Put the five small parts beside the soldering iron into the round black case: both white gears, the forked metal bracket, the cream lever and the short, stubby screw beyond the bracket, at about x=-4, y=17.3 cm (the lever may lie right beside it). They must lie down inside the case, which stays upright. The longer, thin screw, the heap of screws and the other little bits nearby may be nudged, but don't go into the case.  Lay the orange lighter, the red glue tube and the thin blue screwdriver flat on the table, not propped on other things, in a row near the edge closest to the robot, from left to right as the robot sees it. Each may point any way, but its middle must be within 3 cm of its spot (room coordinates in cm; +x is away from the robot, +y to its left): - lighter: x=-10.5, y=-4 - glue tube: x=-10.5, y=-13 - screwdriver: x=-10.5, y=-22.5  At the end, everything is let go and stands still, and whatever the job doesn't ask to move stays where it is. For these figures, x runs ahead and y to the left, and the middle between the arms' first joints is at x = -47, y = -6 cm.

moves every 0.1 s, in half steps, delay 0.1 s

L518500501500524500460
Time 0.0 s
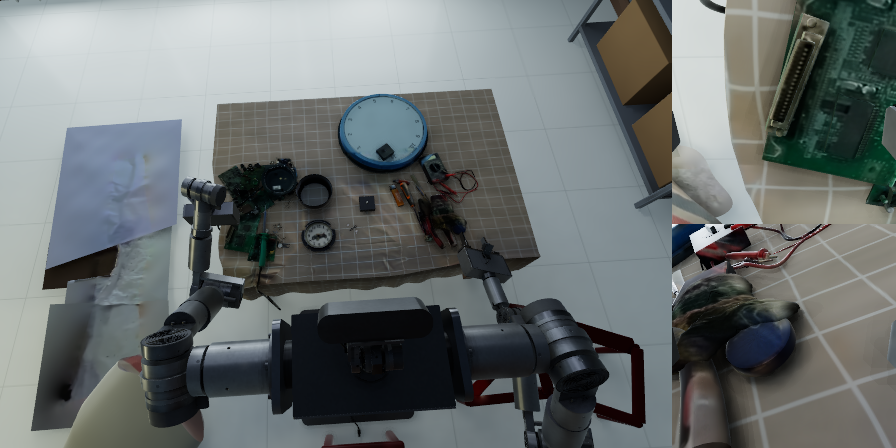C568 R613793356495538592594534491080e626765206 L399789362498600499600502506080e397766305

R504502500 L534496506502550500460
R504502500 L540496507500560500460
L540496507500562502472
L542494509502564502486e463480512
L542494509502564500495e459476513
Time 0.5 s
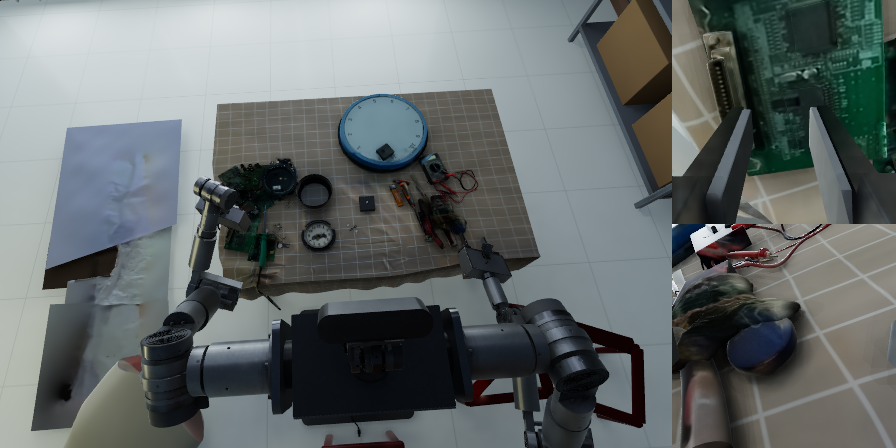C568 R613793356494539592594534491080e626765206 L410790362499600498591500458021e394765306

L536496508502564502500
L540496509502562502500
L542494507502562500500
L542494509502564500500e474468524
L542496509500564500500e474464526
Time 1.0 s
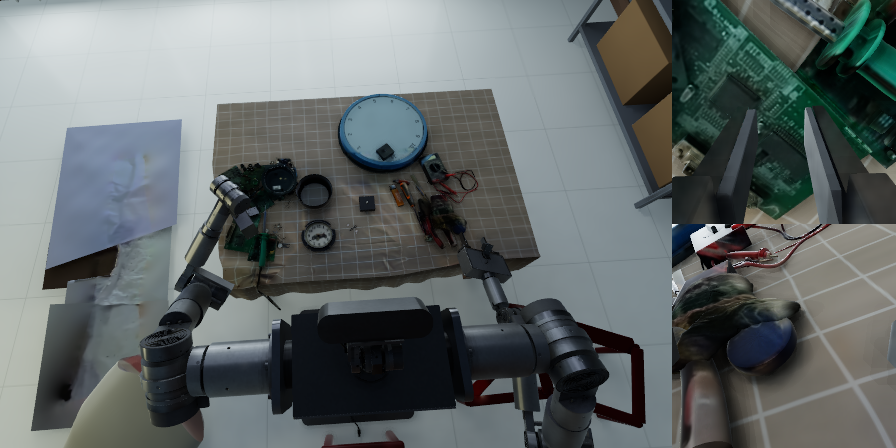C568 R613793356494539592594534491080e626765206 L422790363500600499550499414018e388760310

L536496508502562502500
L536502508502558502500
L536510508502556500500
L532522508502532500500
L528534506
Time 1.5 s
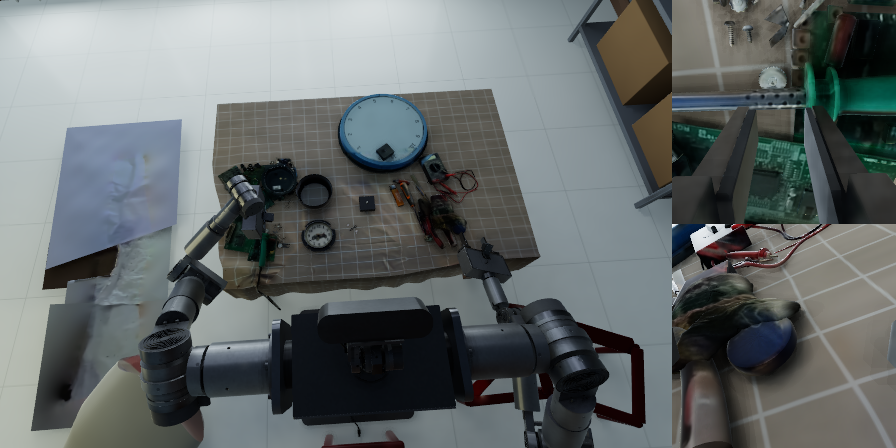C568 R613793356494539592594534491080e626765206 L432792365501600499499499400018e385754315

L518522503
L506504500
L500496504
L500496504
L500496504
L500496504
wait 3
L500514504500500500483
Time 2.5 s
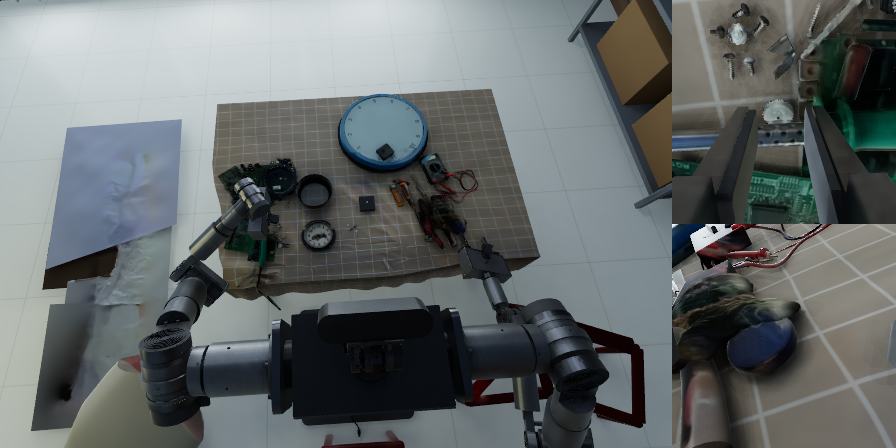C568 R613793356494539592594534491080e626765206 L435796365500600499497499400018e387755315

L501526508500500500483
L500526506
L500520500
L500510498
hold
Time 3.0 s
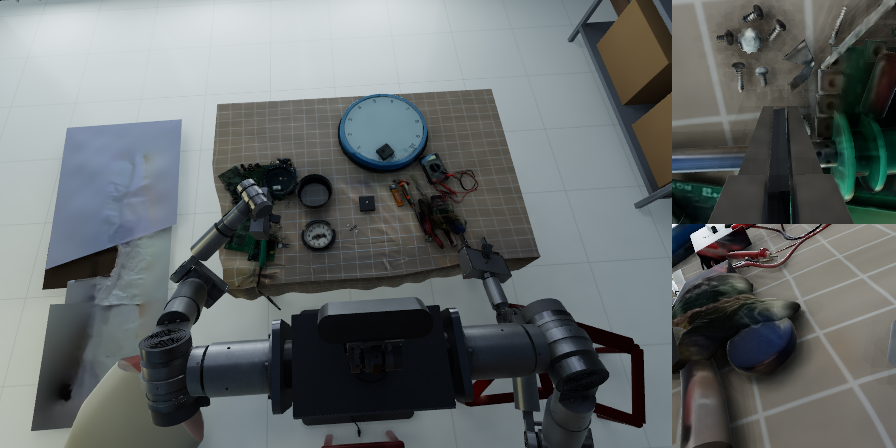C568 R613793356494539592594534491080e626765206 L436800367500600500498500400000e387756314

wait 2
L500502500
L500504500
L500504500
L500504500
L500506500
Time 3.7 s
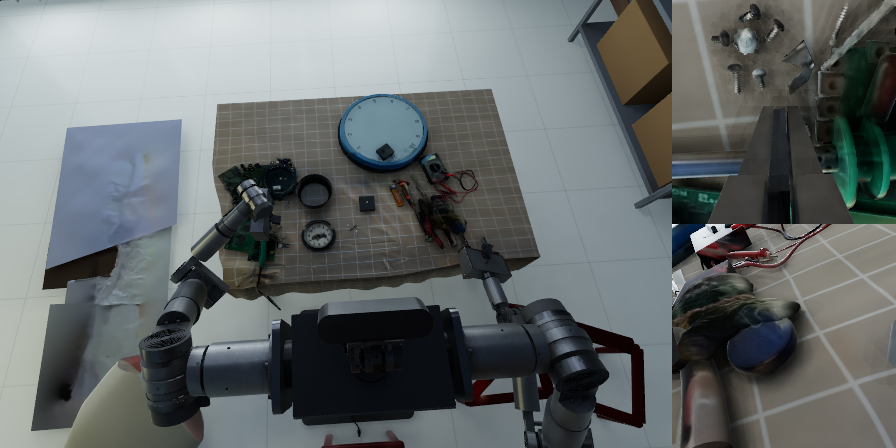C568 R613793356494539592594534491080e626765206 L436801367500600499498499400000e387756314

L500504500
L500504500
L500506500
L500504500
L498504500
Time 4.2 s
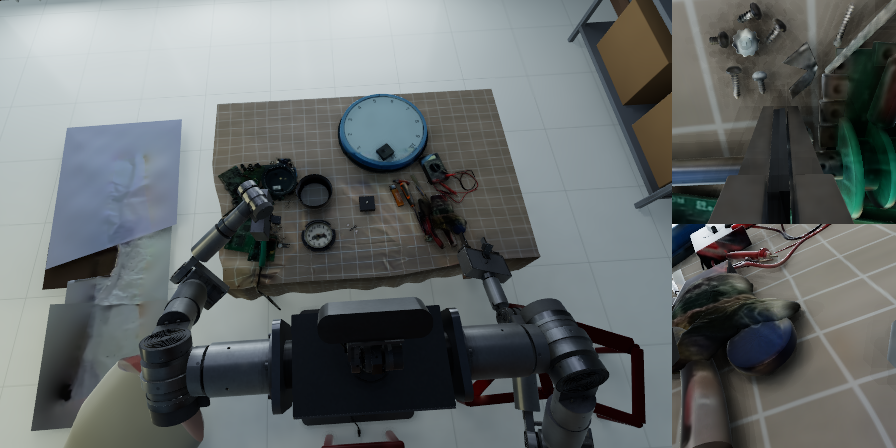C568 R613793356494539592594534491080e626765206 L436802367500600499498499400000e387757313

L500504500
L500504500
L500504500
L500500500
hold
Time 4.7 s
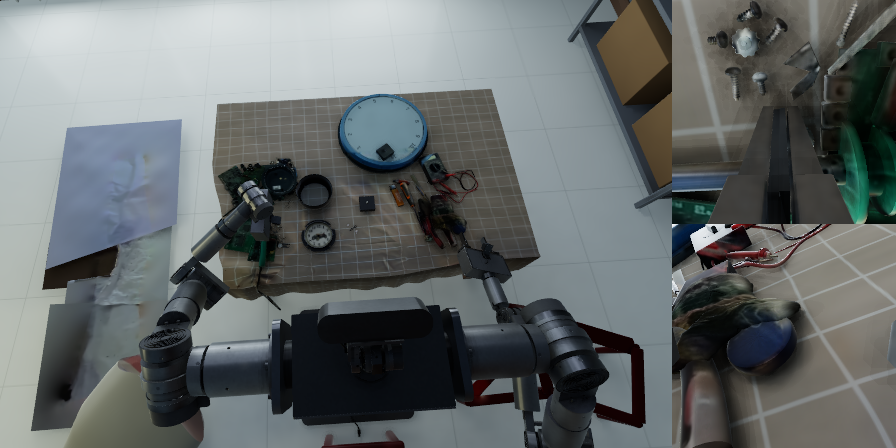C568 R613793356494539592594534491080e626765206 L436803367500600500497500400000e387757313

hold
L500498498
L500496498
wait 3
L503500512
L509500523
L505500516
L505500516
L507500522
L505498516
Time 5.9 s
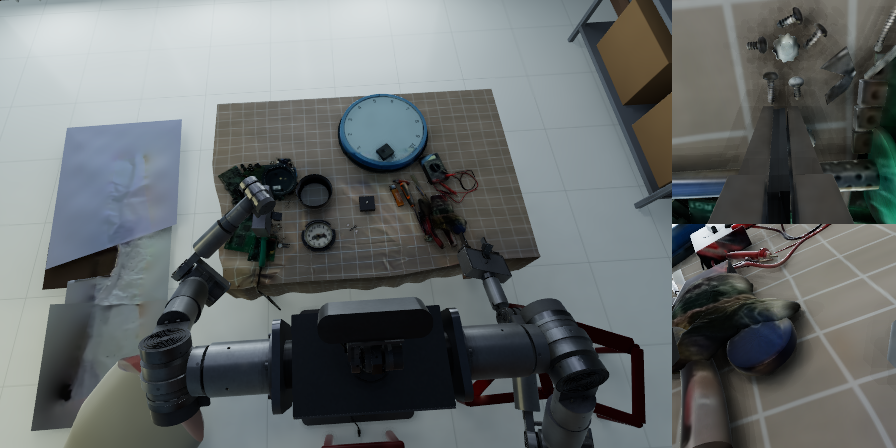C568 R613793356494539592594534491080e626765206 L436803371500600499498499400000e388755315

L505500516
L507500520
L507500516
L507498516
L505498516
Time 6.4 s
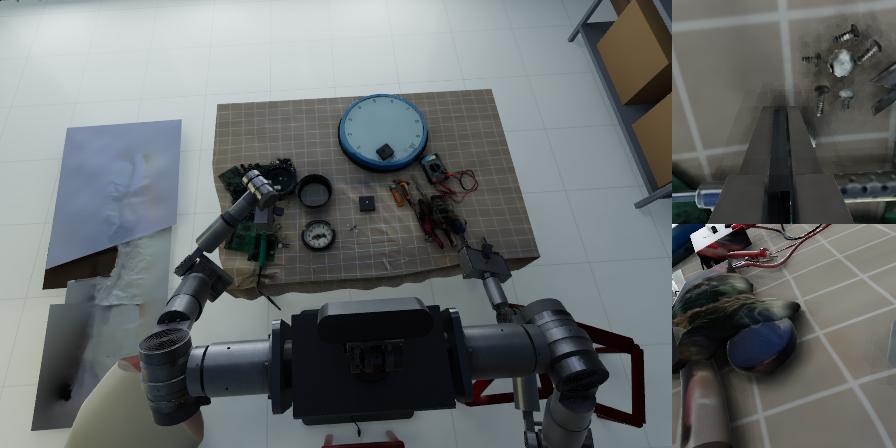C568 R613793356494539592594534491080e626765206 L438803375500600499498499400000e391753318

L505500516
L503500512
L502500506
L502500500
L502486500
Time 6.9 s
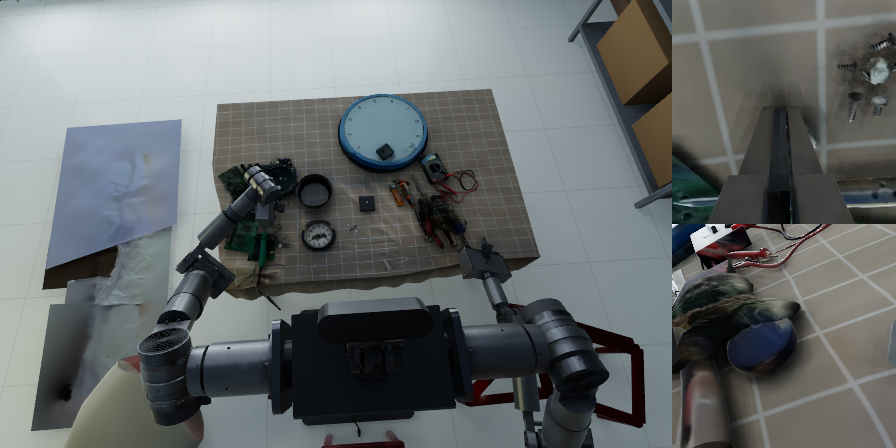C568 R613793356494539592594534491080e626765206 L439803378500600499498499400000e392752320

L500474500
L496472498500500500524
L492472495500500500524
L494482498502498500511
L498494500
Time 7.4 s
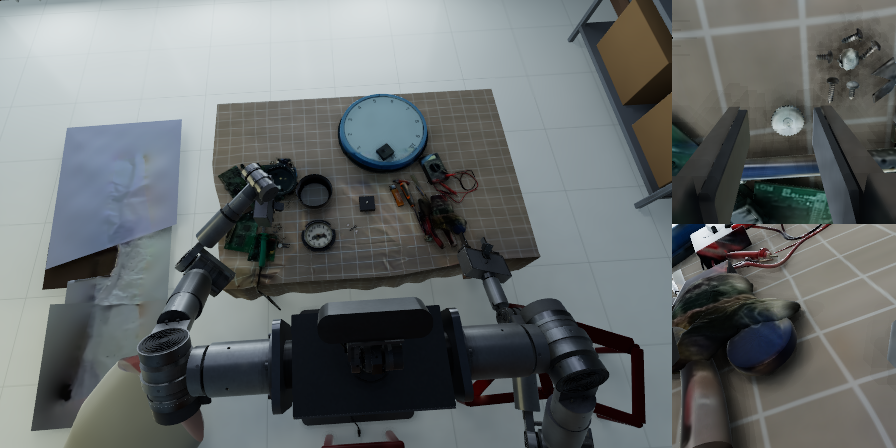C568 R613793356494539592594534491080e626765206 L438798377500600499497499400024e392750321

hold
L500502500
L500500500
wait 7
L498510498500498500500
L494520498500494500500
L492524495500492500500
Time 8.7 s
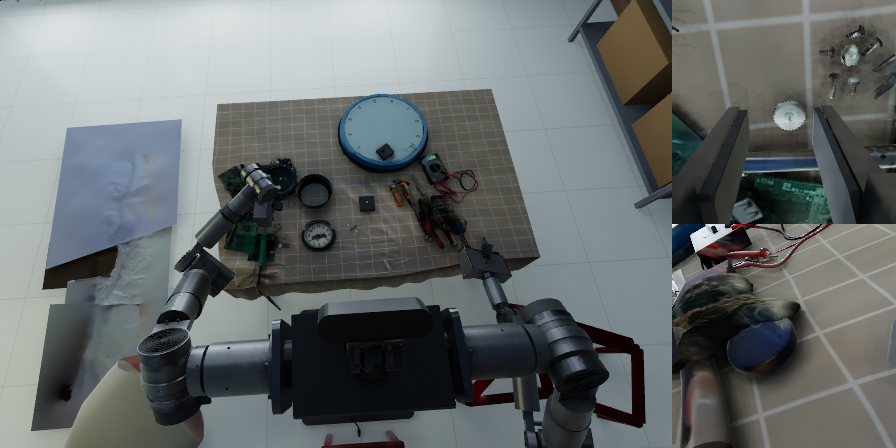C568 R613793356494539592594534491080e626765206 L438798377500600500499500400024e391751320

L494522496500494500500
L496518496
L498514498
L500512500
L500512500
